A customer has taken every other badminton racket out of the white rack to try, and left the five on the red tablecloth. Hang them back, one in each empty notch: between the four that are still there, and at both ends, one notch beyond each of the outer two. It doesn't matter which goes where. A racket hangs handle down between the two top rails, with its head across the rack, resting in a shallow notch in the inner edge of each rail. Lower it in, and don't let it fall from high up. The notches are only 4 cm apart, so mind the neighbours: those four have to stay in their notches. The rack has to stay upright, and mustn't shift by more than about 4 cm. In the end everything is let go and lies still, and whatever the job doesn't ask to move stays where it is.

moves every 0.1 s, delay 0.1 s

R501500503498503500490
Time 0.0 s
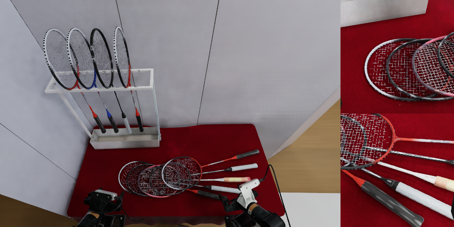C552 R563722308465566567591508540100 L427718309517559579598497481100

R502500506497505500490
R505500516492512500485
R507498525488518501489
R511497536485524502485
R515498543484528502490
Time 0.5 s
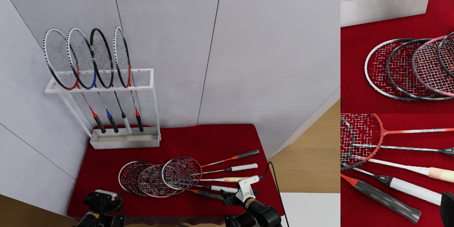C552 R565723313474573563596512526078 L427718309517559579598497481100

R519502548483530503485
R523505551483531504489
R528509553483531503485
R530511553483531504490
R534516554484531505490
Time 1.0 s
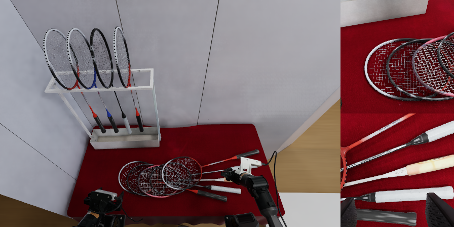C552 R573726333496589544595517475052 L427718309517559579598497481100

R537520554484531505494
R541525554484531506500
R542529554484531506500
R544534552485532507500
R544538549485533507500
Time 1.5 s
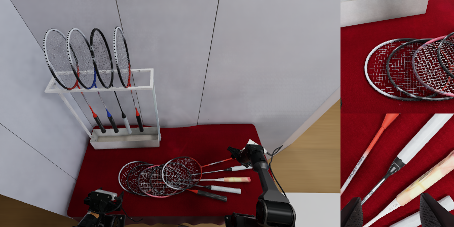C552 R589737356503598521573512433046 L427718309517559579598497481100

R545542545485533508500
R545545543486533508500
R539541535488528507500
R532537527490525506500
R522526517493517504500
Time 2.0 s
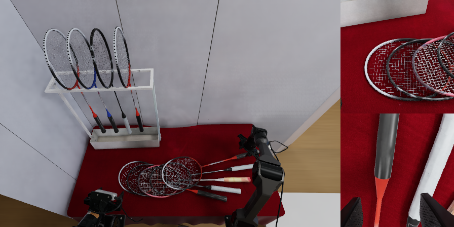C552 R607755374499600503538503407046 L427718309517559579598497481100

R515518511495512503500
R507509505497507502500
R503504501498504502500
hold
hold
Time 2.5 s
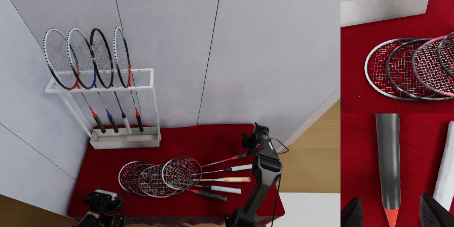C552 R610759377497600500528501404046 L427718309517559579598497481100

hold
hold
hold
hold
hold
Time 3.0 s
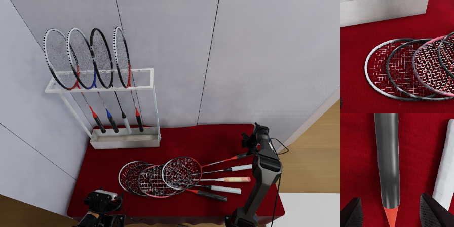C552 R610759377496600499527500404046 L427718309517559579598497481100

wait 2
R499508500
R499516501
R498529501
R497540500
R497541499
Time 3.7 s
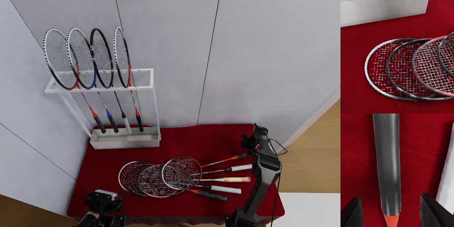C552 R610766377496600498527500404046 L427718309517559579598497481100

R497537500
R498526500
R499518500
R499510499500500500460
R499506499500500500460
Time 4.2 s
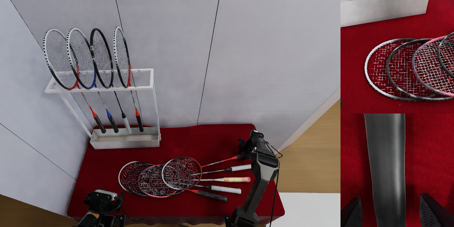C552 R610776377496600498527499404031 L427718309517559579598497481100

R499504498500499500469
R499503498500499500477
R499503498500499500477
R498503498500500500477
R499499498
R499494498
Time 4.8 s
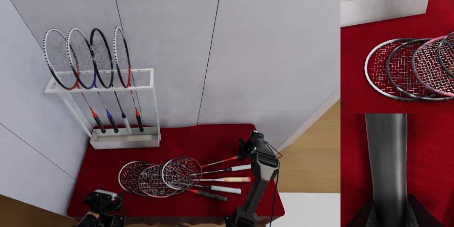C552 R610776377496600499527500404023 L427719309517559579598497481100

R499481498499500502490
R499469498498499504490
R499455501506500505490
R500445504514501505490
R500448505521503503490
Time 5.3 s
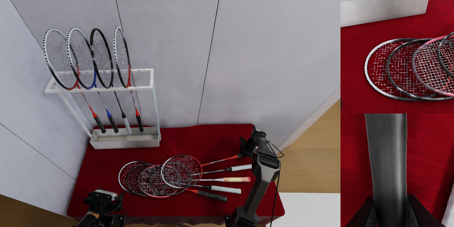C552 R609767376492600502526504404023 L427719309517559579598497481100

R499457503524503500490
R499471503520503499490
R500478505516502499490
R500485505509501499490
R500489504505500499490
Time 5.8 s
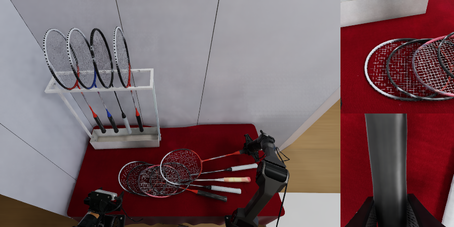C552 R609757376492597524522525406023 L427719309517559579598497481100

R500491503503500499490
R500492502
R500491502
R500493501
R500496501
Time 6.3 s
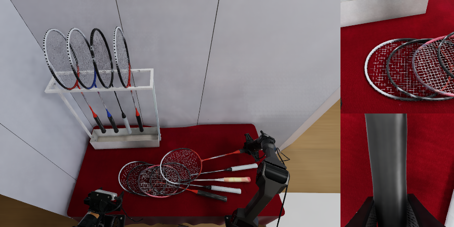C552 R609755377493596527522528407023 L427719309517559579598497481100

R500498501
hold
hold
L502494503502501499492
L503488506504501498492
L508471513510503496488
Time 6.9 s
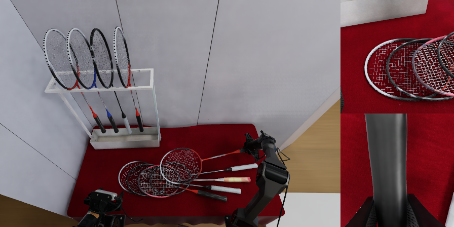C552 R609755377493596527522528407023 L427718309517558579598497481093

L512455520515505494492
L517436526521507491488
L521426529524508489492
L523420530525508488488
L523419529525508487492
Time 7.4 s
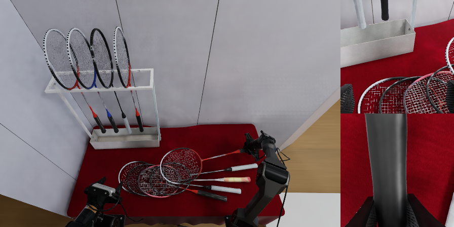C552 R609755377493596527522528407023 L433697318529536589596494472074

L523419528525508488488
L523419528525508488492
R494495500501501502490 L524419528525508488488
R489491501503501503490 L525419528524508488491
R473479502507502507490 L525419527524507487492
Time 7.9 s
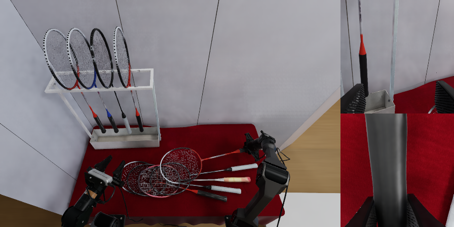C552 R609754377492595529521530407023 L442668330542502591590492458055

R458471502509503511490 L525420525525506487500
R442462502512504516490 L526419522525505486500
R434456503515504518490 L526419518526505486500
R430452503516505520490 L527418514527505485500
R431450504517506521490 L527419510527504484500
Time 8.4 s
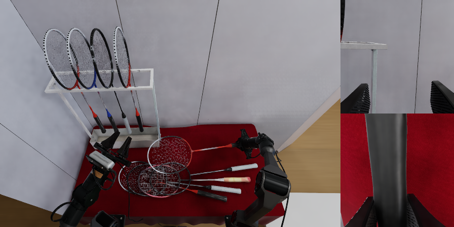C552 R591739378478587544510547412023 L453640339547469583585493448051

R432448503517507522490 L529420506528503483500
R434447502517508523490 L530422503528502482500
R436445502516509524490 L530427500528501481500
R438444502516509525490 L529433497527501481500
R444444505514511527490 L525446493523500483500
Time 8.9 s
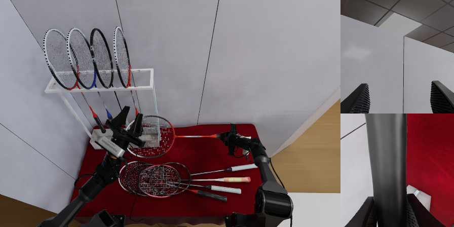C552 R560715380458561568485569429023 L468608343538429559581495442051

R449444507512513528490 L523457492519500486500
R454449513508515529490 L515470491514499489500
R457454518504515530490 L508479493510499492500
R456456519499511532490 L504488495506499495500
R454456518496507534490 L502493497504500497500
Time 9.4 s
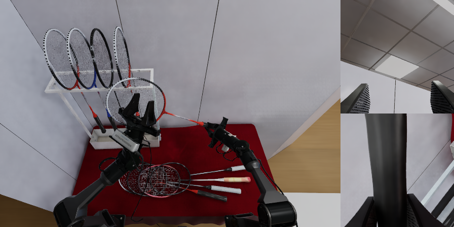C552 R539694384452534581449564443023 L476597342528415545580495441051

R452456510493500534490 L501496498
R451456502493494533490 L501497498
R449453491494489530490 L500497499
R444452481495484527490 L500497499
R448459475496483520490 L500498499
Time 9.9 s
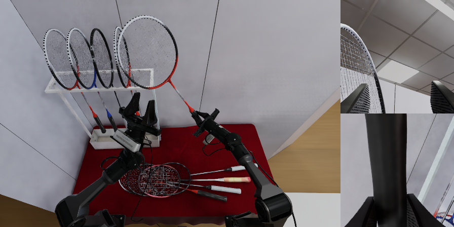C552 R520674385436515575432534435023 L476596341527414544581495441051

R454467473498483514490
R467480479499488508490
R477489485499491505490
R487496493499495503490
R492499498499498502490
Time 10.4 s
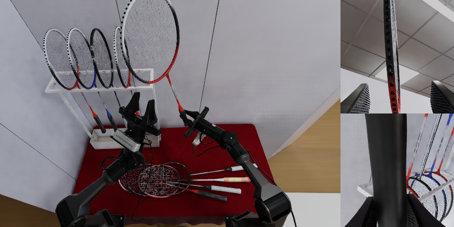C552 R508664376423506564439526425023 L476595341527414543581495441051

R495500500
R495501500
R496502501
R497502501
R498502502
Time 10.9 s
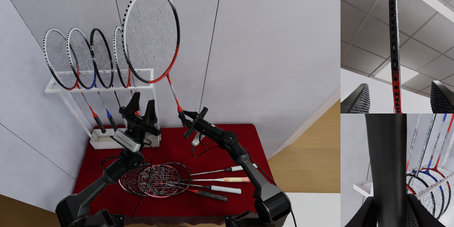C552 R507664376423506563440525424023 L476595341527414543580495441051

R499501502
hold
hold
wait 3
L500495504
L500490507499501500500
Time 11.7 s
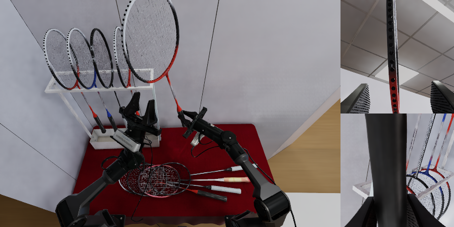C552 R506665376423506563440525424023 L476595341527414543580495441051

L501482512
L504477517498502502500
L506477519498501502488
L508479518497501503488
L507486515498500503483
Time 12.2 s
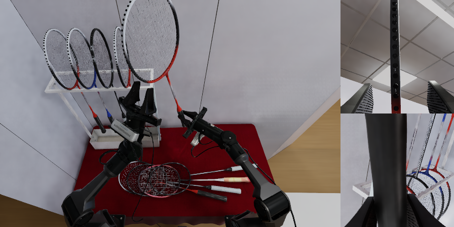C552 R506665376423506563440525424023 L477585345526413542579494438040

L506492512498500502488
L504498509498500502466
L503500507498499502471
L501502506498499502486
L501502505498499502492
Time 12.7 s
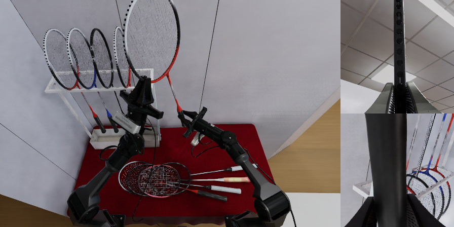C552 R506664376423506563440525424023 L478582347527414542578495438009

L501503505498499502492
L501503505498499502492
L501502504
L501502503
L501502503
L500501502
L501501502
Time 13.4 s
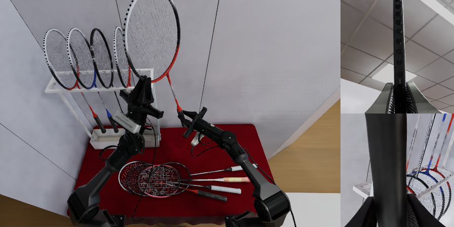C552 R506665376423506563440524424023 L478582347528414543579495439009

hold
hold
hold
R500499500500500500537
R500500500500500500537
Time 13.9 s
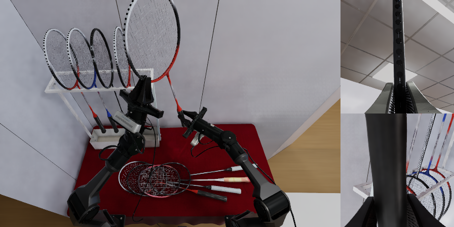C552 R506665376423506563440524424027 L478583348528414543579495439009

R500500500500500500530
R500500500500500500509 L496498497502500498492
L494496495503500497492
L494496495503500497492
L494496495502500497492
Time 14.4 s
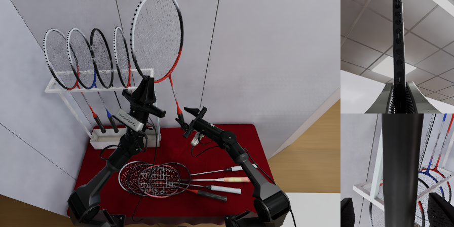C552 R506664376423506563440524424059 L480584349530416545579495439009

R506500495 L496497496
R512500491 L498498498
R527502480 L496495494502499500492
R540506470498499498500 L493492490503499501492
R543533476496497489493 L484483478505497501492
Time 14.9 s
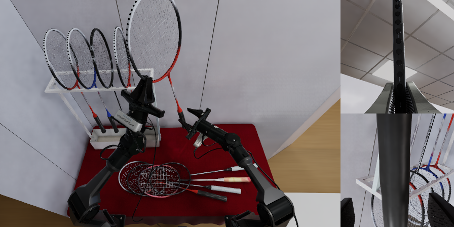C552 R514663371423505564439525425059 L479583348529415544579495439009

R540559486493496480493 L474473466508496502492
R537581495490494473494 L464465453511494502492
R537589498487494470500 L458459445513492502492
R541588496486493469500 L455459440513491502492
R544589496485493469500 L455460439513490502492
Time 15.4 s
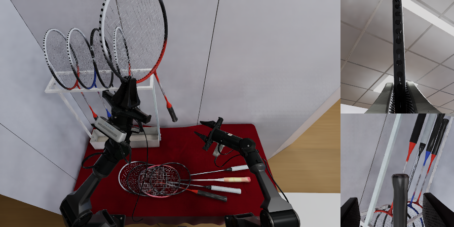C552 R531686368427535558453536419051 L466571332527410534583504444009

R548588494484492469495 L456464440513490502492
R551586492484492470495 L458467441513489502492
R554583489484491470500 L460470442513489501492
R557580487483491470500 L461472443512489500492
R560577484483490471500 L469476453512491499492
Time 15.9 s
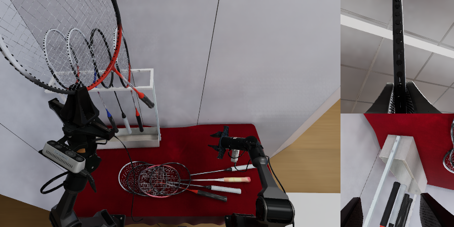C552 R551716366444572542477535409046 L448556307523404518590514459009

R563575483482490472500 L477480462511492498492
R565571482482490472500 L489487477508494499492
R566569481482490473500 L498493490505496500492
R567564480483489474500 L503497499
R568560481483489475500 L506500504
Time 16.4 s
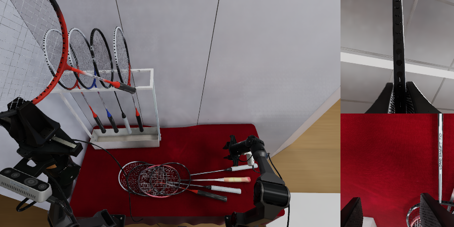C552 R573740362469593521498521402046 L439550293518402505594515468009

R561551483486490478500 L507501507
R554543485488492481500 L507501507
R540531489491494487500 L507501507
R528523491493495491500 L507501507
R516514493495497495500 L506501506
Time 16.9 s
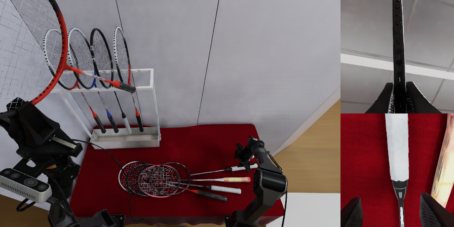C552 R594757356493600502513503401046 L440550294518402505594516468009

R510508496497499497500 L503500504
R506506496
R505505497
R505505497
R505505496
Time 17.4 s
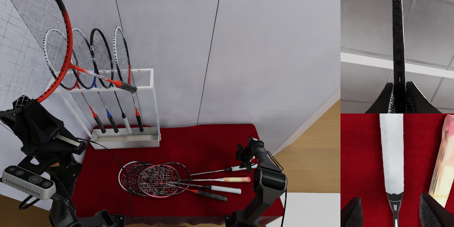C552 R595758356495600501514501401046 L441550294519402505593516468009

R504504497
R502503498
R501502499
hold
hold
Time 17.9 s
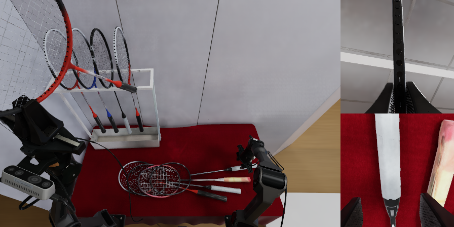C552 R596759356495600499514500401046 L441550294519402506593516468009

hold
R499507500 L502500500
R498515500 L503500501501500500492
R497528499 L510500506504498499492
R495538498 L516501510506496499492
R495539497 L526505523506494501492
R496534498 L532509533505492502492
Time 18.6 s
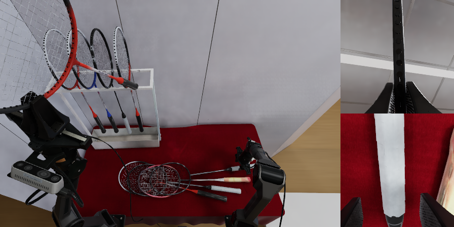C552 R596770356496600500514500401046 L445550299519402504594517472009

R497524498 L530513542502491501492
R497516498 L527516547499492501492
R497509497 L522519553495492499492
R497505497 L513519551494493497492
R497503497499499501460 L504520551492494494492
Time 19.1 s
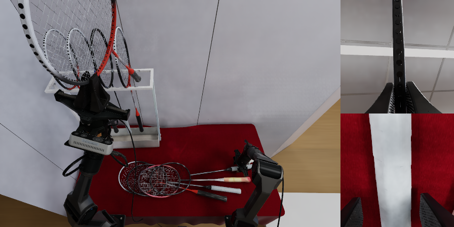C552 R596776357496600500513501401046 L458557321522403510596520483009

R497502496499499501460 L500522554492494493492
R497501496499499501469 L497526558490493491492
R497501496499499501477 L495530562489492490492
R497501497499499501477 L496536564488491491492
R497501497499499501477 L497539565487490491492
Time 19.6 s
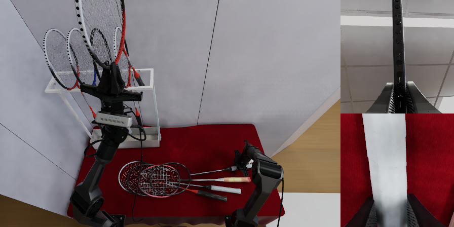C552 R596776356496600500514501401024 L459569346511404527599509490009

R498497497 L498544563486490493492
R498493497 L498546560485489494492
R498482498500499502490 L497551555484491495492
R498472499499500504490 L496555550484493496492
R499459500499501508490 L495560540485495497492
